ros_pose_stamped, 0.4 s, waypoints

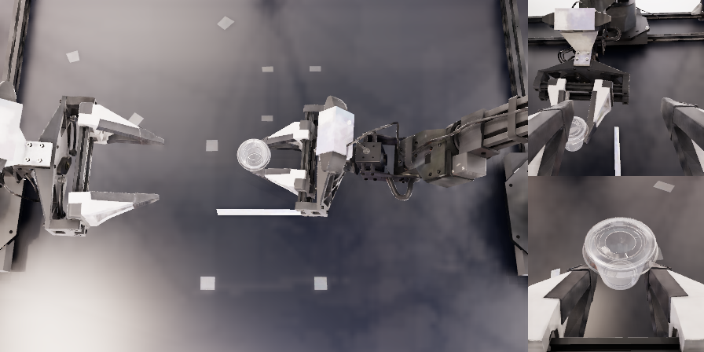R 67 6 75, 10 94 -33, 100 -10 1, 31. L 3 128 235, -1 -99 -17, -100 1 0, 60. Camera -171 -6 814, 28 1 -96, 1 -100 -1
right_pose: {position: {x: 0.0675, y: 0.0064, z: 0.0754}, orientation: {x: -0.601, y: -0.550, z: -0.434, w: 0.386}}
right_gripper: {position: 0.0311}
left_pose: {position: {x: 0.0034, y: 0.1275, z: 0.2350}, orientation: {x: 0.537, y: -0.543, z: 0.454, w: 0.459}}
left_gripper: {position: 0.0602}

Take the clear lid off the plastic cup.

right_pose: {position: {x: 0.0144, y: -0.0007, z: 0.1161}, orientation: {x: -0.575, y: -0.576, z: -0.413, w: 0.409}}
right_gripper: {position: 0.0241}
left_pose: {position: {x: 0.0069, y: 0.0927, z: 0.1924}, orientation: {x: 0.558, y: -0.564, z: 0.430, w: 0.430}}
